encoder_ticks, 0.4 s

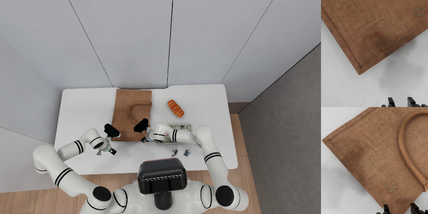R joints 80 114 -147 -62 64 56 39, 322 94 80, 16 28 -95, 68 -72 -10, 41. L joints -43 -56 154 105 -77 -56 -15, 244 298 107, 0 0 -100, -63 -78 0, 27. Camera 68 11 1303, 35 -1 -94, -4 -100 0
2956,3339,372,1340,2780,2688,2486,41,1555,1414,3803,3247,1173,1407,1881,27

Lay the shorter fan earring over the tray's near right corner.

2920,3280,328,1208,2744,2722,2669,42,1555,1414,3803,3247,1173,1407,1881,26
